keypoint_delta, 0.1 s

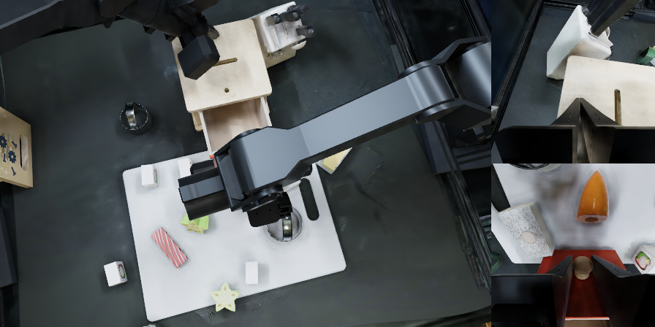R 4 650 156, -7 95 31, -97 1 -25, 20. L -57 581 373, 58 79 19, 36 -4 -93, 0. Camera 704, 0 97 24, 100 0 0

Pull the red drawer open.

R500500496493500496508500500 L502506500498503495498504495
